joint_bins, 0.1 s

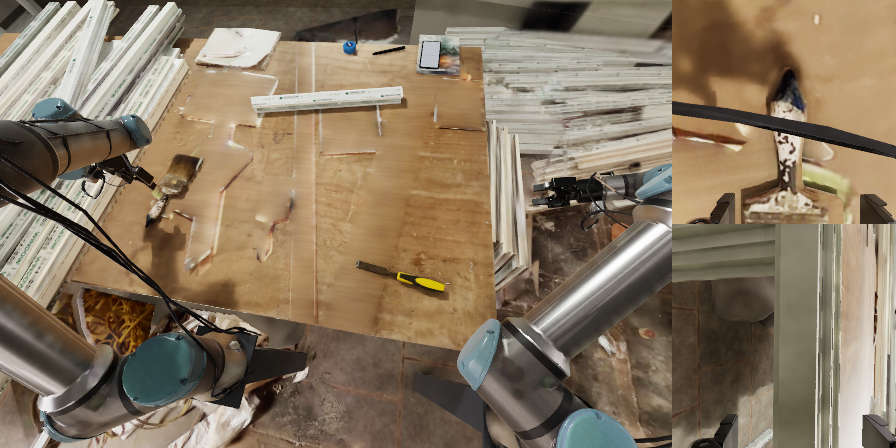R joints 49 -24 65 -76 -46 -64, 649 -496 -3, 2 91 -42, -1 42 91, 87. L joints 120 -58 98 -130 -90 39, 470 780 114, 0 0 -100, 14 99 0, 87. Camera 73 8 859, 41 14 -90, 16 -98 -8

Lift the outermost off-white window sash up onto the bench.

128 128 128 128 128 128 255 128 128 128 128 128 128 254
